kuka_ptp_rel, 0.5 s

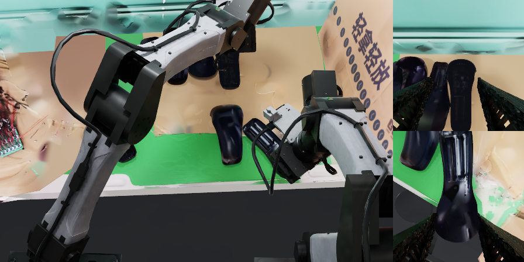R joints 2 72 39 -47 -6 -36, 219 -205 45, 17 11 -98, 62 -79 2, 68. L joints -37 137 117 -36 -26 -33, 514 -63 74, 65 5 -76, 7 -100 -1, 81. Camera -237 -23 931, 51 1 -86, 3 -100 0

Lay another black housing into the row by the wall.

R: PTP_REL {A1 -1.47, A2 3.89, A3 11.73, A4 -7.35, A5 0.32, A6 3.12}
R: GRIP(50.5)
L: PTP_REL {A1 -1.06, A2 -13.58, A3 -19.41, A4 6.28, A5 -1.01, A6 -0.91}
L: GRIP(81.5)
